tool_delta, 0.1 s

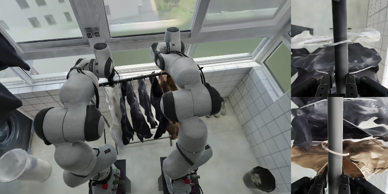R 159 943 736, 3 100 -9, -19 9 98, 23. L -228 953 659, 0 100 2, -21 -2 98, 24. Camera 2300, 0 86 51, 100 0 0

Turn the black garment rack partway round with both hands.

R499497480499501499477 L499497489499502502476
